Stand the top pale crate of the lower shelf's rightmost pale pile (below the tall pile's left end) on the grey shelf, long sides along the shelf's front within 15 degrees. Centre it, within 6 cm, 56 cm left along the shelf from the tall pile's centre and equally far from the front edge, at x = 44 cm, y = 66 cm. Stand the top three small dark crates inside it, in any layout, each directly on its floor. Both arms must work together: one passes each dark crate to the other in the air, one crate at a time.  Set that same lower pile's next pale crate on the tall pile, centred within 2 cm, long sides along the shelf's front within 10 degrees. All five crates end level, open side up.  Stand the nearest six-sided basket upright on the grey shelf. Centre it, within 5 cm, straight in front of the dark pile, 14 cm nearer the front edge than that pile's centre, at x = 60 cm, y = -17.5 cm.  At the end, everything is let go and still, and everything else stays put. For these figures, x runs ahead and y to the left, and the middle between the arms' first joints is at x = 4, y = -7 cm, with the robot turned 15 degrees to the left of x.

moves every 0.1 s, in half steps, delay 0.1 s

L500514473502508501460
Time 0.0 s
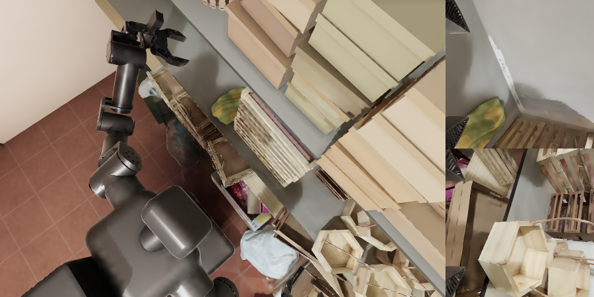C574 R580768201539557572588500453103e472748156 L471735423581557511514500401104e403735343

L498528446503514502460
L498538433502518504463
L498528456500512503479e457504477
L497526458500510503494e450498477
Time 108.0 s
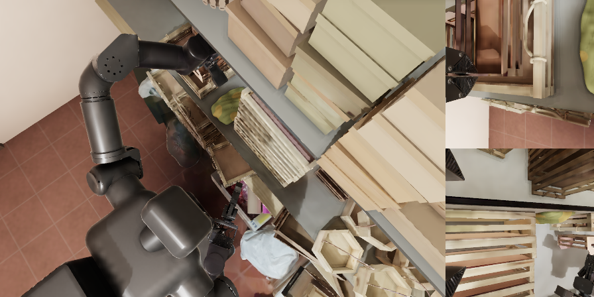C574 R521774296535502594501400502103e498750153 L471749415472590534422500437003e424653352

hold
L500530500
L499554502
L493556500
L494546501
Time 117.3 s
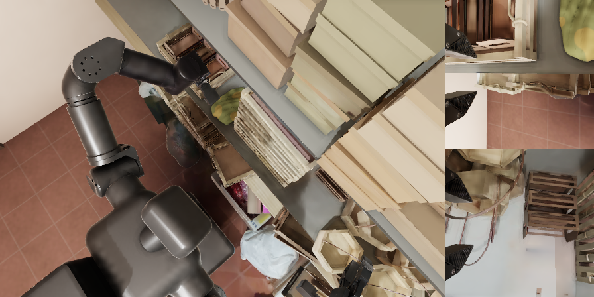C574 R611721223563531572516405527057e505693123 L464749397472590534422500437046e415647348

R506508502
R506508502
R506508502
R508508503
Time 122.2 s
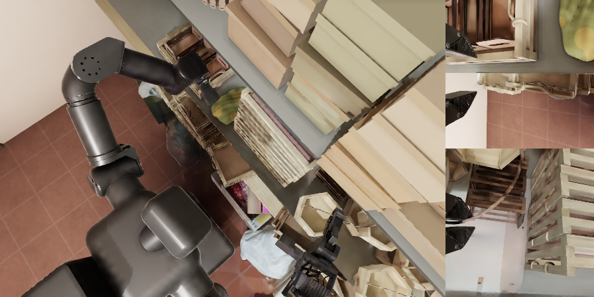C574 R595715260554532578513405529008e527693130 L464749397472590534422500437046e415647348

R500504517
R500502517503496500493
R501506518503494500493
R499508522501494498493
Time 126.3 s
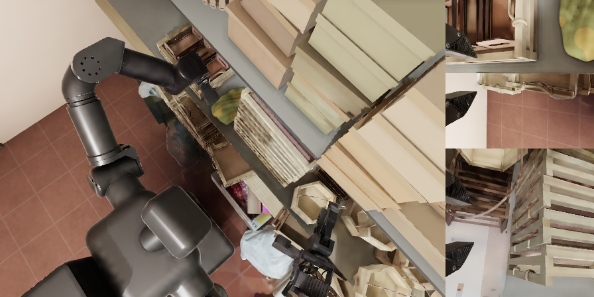C574 R589718263546532583511405530050e526693130 L464749397472590534422500437046e415647348

R469448439
R483466462
R497486488
hold
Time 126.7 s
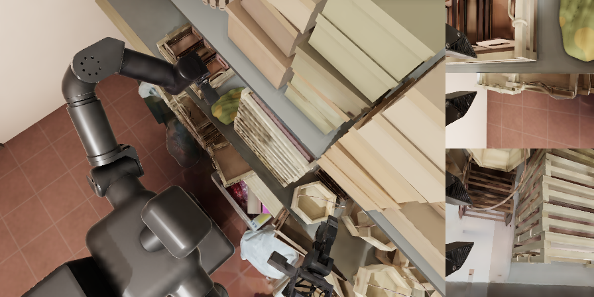C574 R584710253546531583511405530050e512696125 L464749397472590534422500437046e415647348

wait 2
R497504500500500503500e500502500
R498512499507504510500e496508499
R502528497514508521500e490516500
R503544492519512532500e487524500
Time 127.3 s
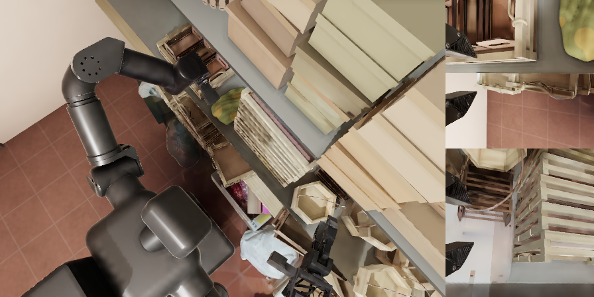C574 R584711253546530583516405526050e511697125 L464749397472590534422500437046e415647348

R504558491523516542500e483532500
R503570490528518549500e479538502
R497584490532522554500e475544504
R493598490533526560500e474548505
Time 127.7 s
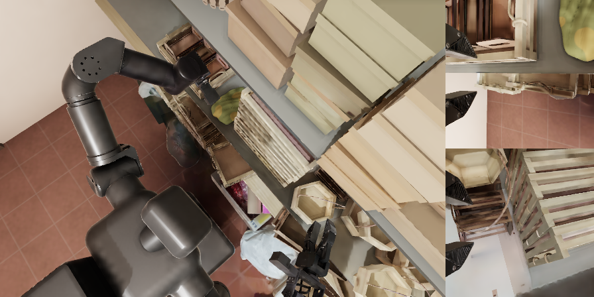C574 R585723252547529584546412505050e508703125 L464749397472590534422500437046e415647348

R480608497530526563500e473550510
R468616503528524566500e473552512
R453618512526522565500e474554515
R440618520523522562500e475552516
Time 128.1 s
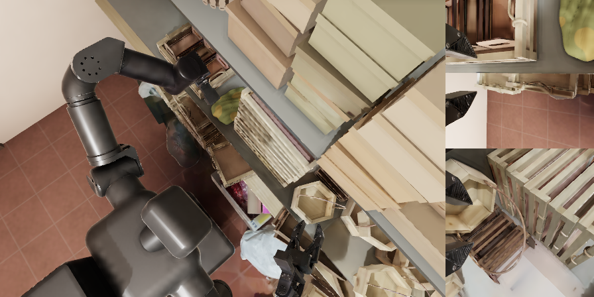C574 R580744251548533581578443477050e502713127 L464749397472590534422500437046e415647348

R427612527519518562500e477548518
R419600531515514556500e478544519
R419582531511510548500e480538517
R424566531509506542500e484530515
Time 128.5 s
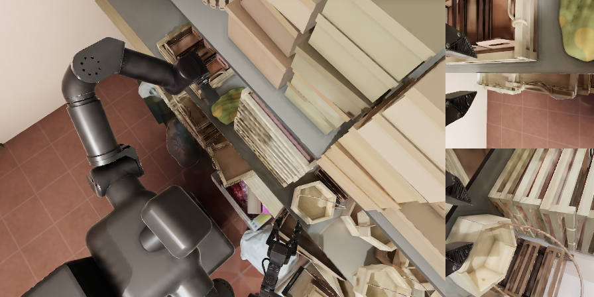C574 R566765256543541580590482461050e498722130 L464749397472590534422500437046e415647348

R441546525507504530500e489524512
R464528515502502517500e494514508
R484514505500502507500e498506503
R494504501
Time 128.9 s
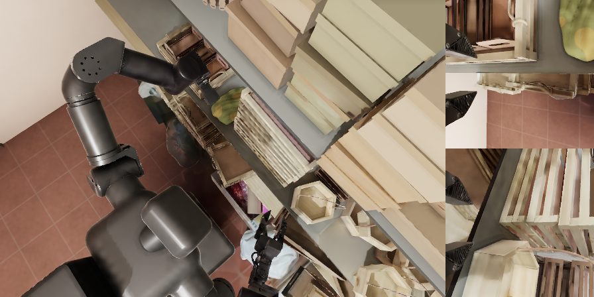C574 R556773260537546581591500458050e496726132 L464749397472590534422500437046e415647348

hold
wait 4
R500506500e500502503
R506514502502506504500e500510507
R515528506506512509500e498524513
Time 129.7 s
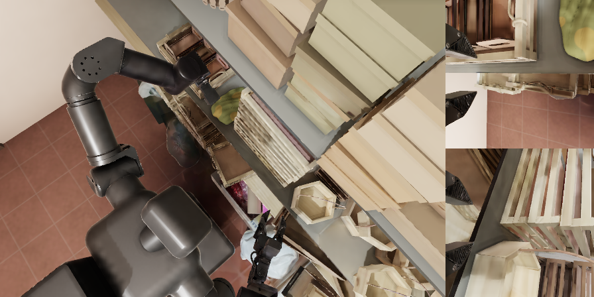C574 R556774260538546580590501457050e495727133 L464749397472590534422500437046e415647348

R519540512508518513500e496536522
R520556517508522516500e497544530
R514568525507524520500e498552539
R504582535506526525500e501560548
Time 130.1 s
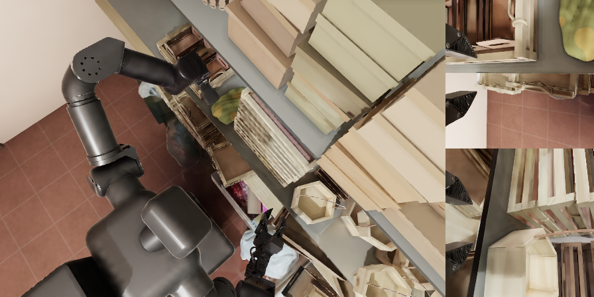C574 R559784262544547577583512445050e495734137 L464749397472590534422500437046e415647348

R491588548508526526500e504564558
R475596564504522528500e507566568
R455602576501518528500e512566577
R440600590498514529500e516562585
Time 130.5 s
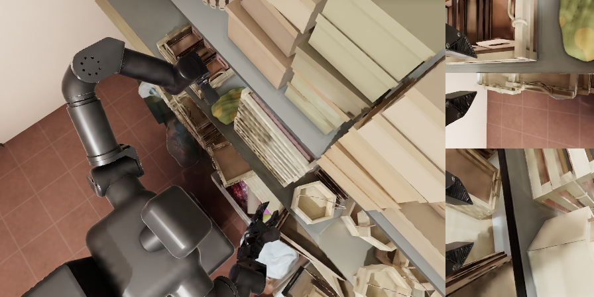C574 R556803271548554569567529432050e495746149 L464749397472590534422500437046e415647348

R422598597494510528500e521558591
R411586601490506523500e526550595
R401580598488500519500e531544598
R399570591485496514500e532534597
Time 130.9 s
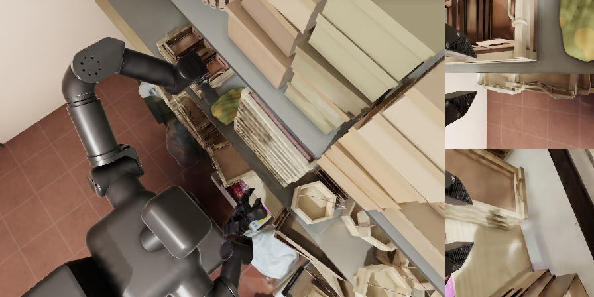C574 R540824289542567562555536424050e499757167 L464749397472590534422500437046e415647348

R407562577481492506500e534526598
R418550566480490500500e533518592
R434546551478490496500e533510590
R450536540480490490500e530504580
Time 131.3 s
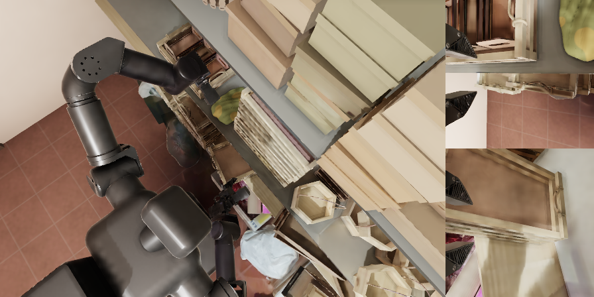C574 R521837302536577552556527422050e505762185 L464749397472590534422500437046e415647348

R470530527482490487500e527500570
R481524518484490488500e525496559
R494516511487494488500e521496548
R503508510491496488500e515496536
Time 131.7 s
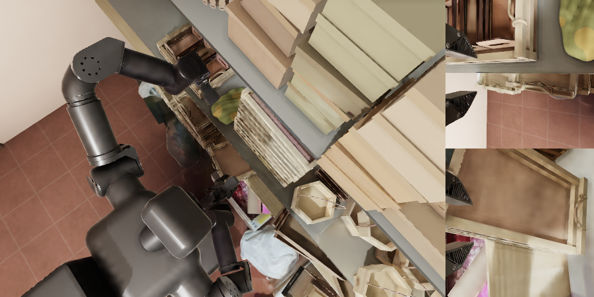C574 R514843306539581544562512422050e509762198 L464749397472590534422500437046e415647348

R502504507493498492500e509496522
R505502504e504498511
R503500502
hold
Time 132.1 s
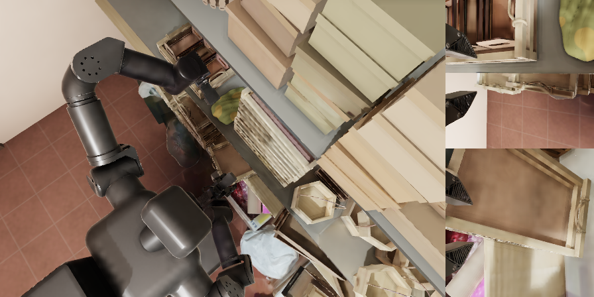C574 R514844307542581541563507423050e511762203 L464749397472590534422500437046e415647348

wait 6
R505512504
R508522506
R508526506
R507522508
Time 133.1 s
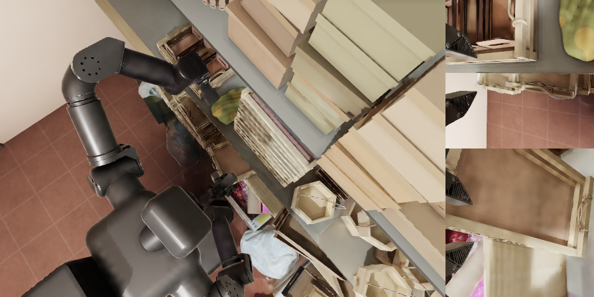C574 R515847307542581541563507423050e510762204 L464749397472590534422500437046e415647348

R508522506500500497500
R508518509
R505516506
R504512505e506496519
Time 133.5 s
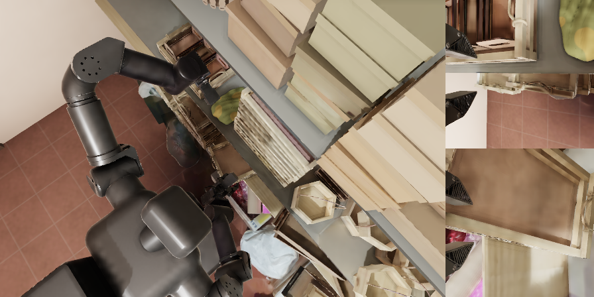C574 R517852308543581541563506423050e509762206 L464749397472590534422500437046e415647348

R504512505498500499500e506496519
R505512506
R502512507
R500512503
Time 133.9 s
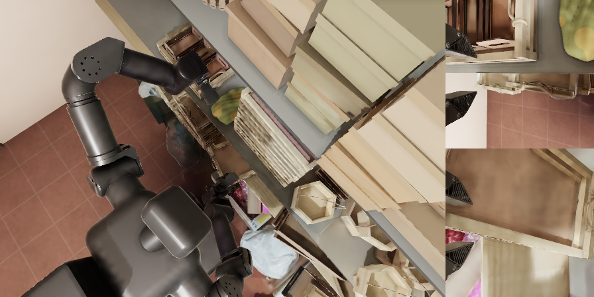C574 R518854309543581540563505423050e510761209 L464749397472590534422500437046e415647348

R499510502
R499510502
R499512502
R497512500
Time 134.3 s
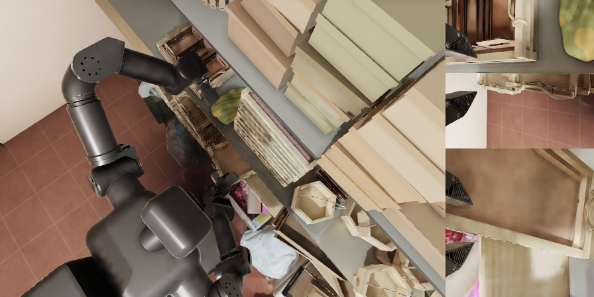C574 R519856310543580541563505423050e509761211 L464749397472590534422500437046e415647348

R496510499497500500500
R496510499e504496515
R496512499e505496514
R497510500
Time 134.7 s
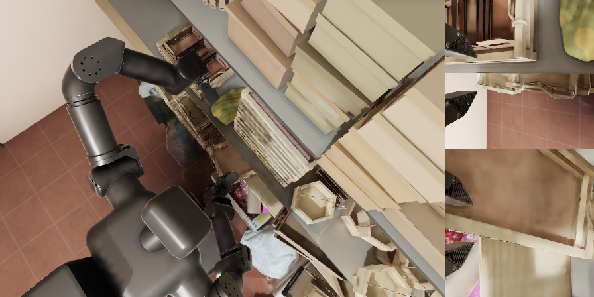C574 R519857310544581540562505422050e509761212 L464749397472590534422500437046e415647348

R496510499
R496512499
R496512499
R496512499
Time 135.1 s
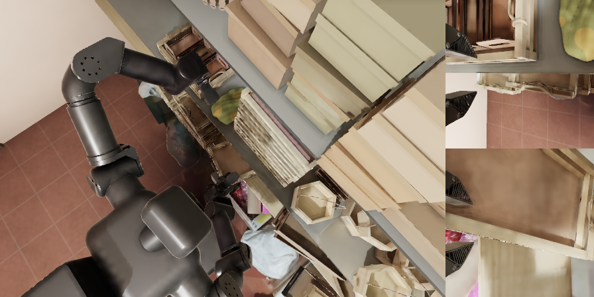C574 R520859310544581540563504422050e509760214 L464749397472590534422500437046e415647348

R496508499
R494504498
R494502498
R494502498
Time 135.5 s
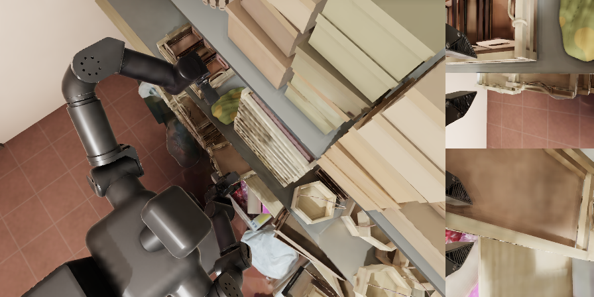C574 R520860311544581540563504422050e508760215 L464749397472590534422500437046e415647348

R494502498
R496502499
R496502499
R496502499
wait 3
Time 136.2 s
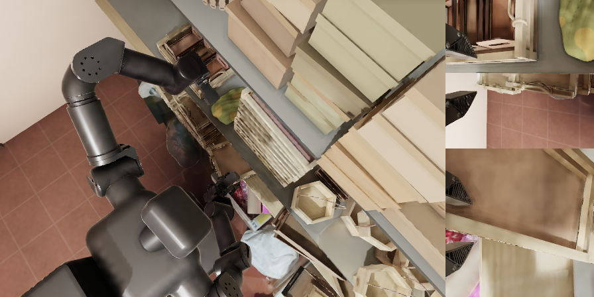C574 R519860311543581540563504423050e508760215 L464749397472590534422500437046e415647348

hold
R501500498498500499460
R501500498498500499460
R502500501500500500460
R500500503500500500473
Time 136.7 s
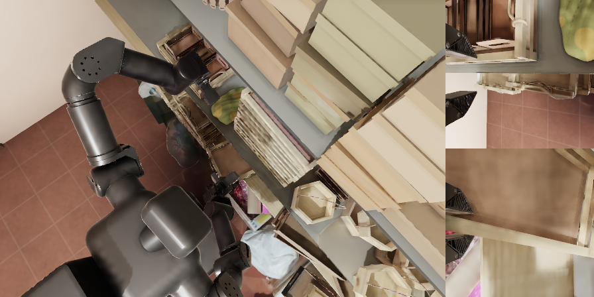C574 R519860310544581539563503422023e508760215 L464749397472590534422500437046e415647348

R503500500500502500482
R510494503501504498484
R505494506501500498485
R504494505501500498485
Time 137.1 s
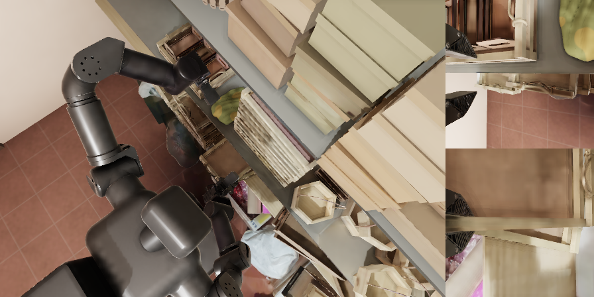C574 R519861309543582538563503422016e508760215 L464749397472590534422500437046e415647348

R504494505
R501492506
R501490506
R502488504
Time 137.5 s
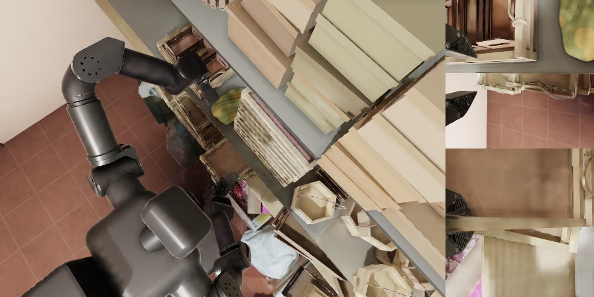C574 R519860310544581538563503422016e508760215 L464749397472590534422500437046e415647348

R500486503
R500484503
R499480504
R500478503
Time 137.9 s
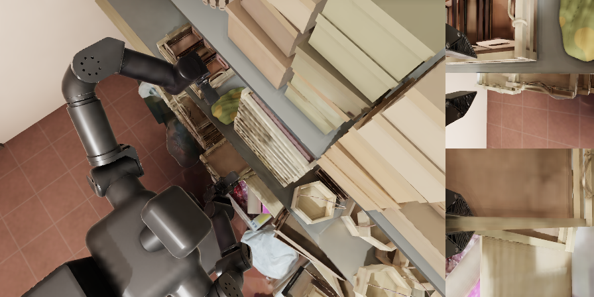C574 R519858310544581538563503422016e510760212 L464749397472590534422500437046e415647348

R501460468500488500490
R502444431500478500490
R505440411500474497490
R502438411501472498490e589460399
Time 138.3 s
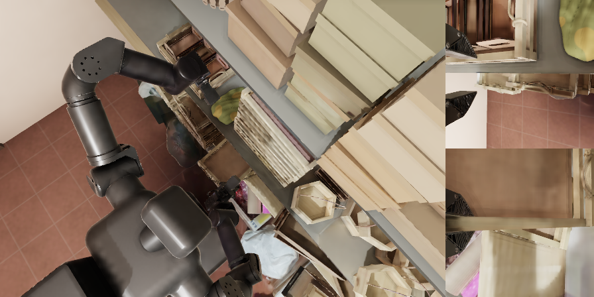C574 R520849301541581542570502429016e520758201 L464749397472590534422500437046e415647348

R499434414500472500490e584450408
R505436414498472499490
R503438422500472497490
R501440426500470497490
